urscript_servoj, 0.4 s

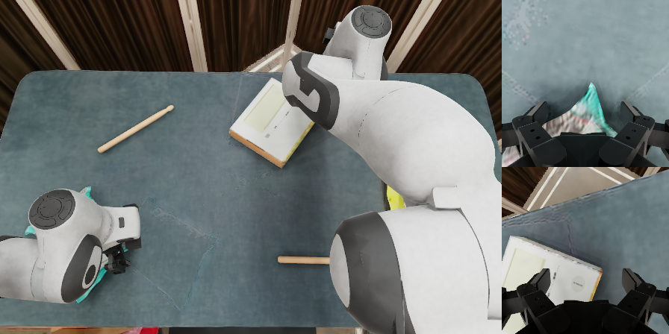R joints 14 39 -10 -95 14 147 -37, 740 -179 107, 24 6 -97, -19 -98 -10, 85. L joints 26 8 -14 -166 15 173 28, 328 295 11, -1 -1 -100, -97 -25 1, 85. Camera 212 -16 858, 37 1 -93, 5 -100 1
servoj([0.2372, 0.6743, -0.1673, -1.6586, 0.2364, 2.5661, -0.6431]) # right
rq_move(1) # right
servoj([0.4618, 0.1418, -0.2525, -2.8974, 0.2539, 3.0183, 0.4924]) # left
rq_move(0) # left

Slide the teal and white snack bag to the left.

servoj([0.3259, 0.9728, -0.1581, -1.1979, 0.1275, 2.4835, -0.6094]) # right
servoj([0.6233, 0.1275, -0.2154, -2.8875, 0.2309, 3.0068, 0.7398]) # left
